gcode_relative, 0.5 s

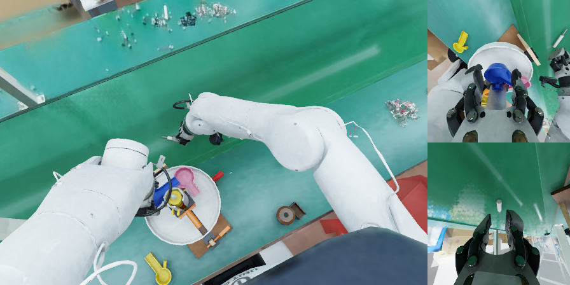R 562 -29 42, 25 34 -91, -80 60 0, 30. L 361 117 216, -6 5 -100, 86 -50 -8, 57. Camera 216 4 910, 29 -14 -95, -44 -90 0

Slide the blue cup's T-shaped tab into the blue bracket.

T1 G91 G1 X0.0 Y0.0 Z0.0 A0.0 B0.0 C0.0 S31.0
T2 G91 G1 X0.0 Y-0.4 Z-4.7 A-0.1 B0.0 C0.1 S21.8
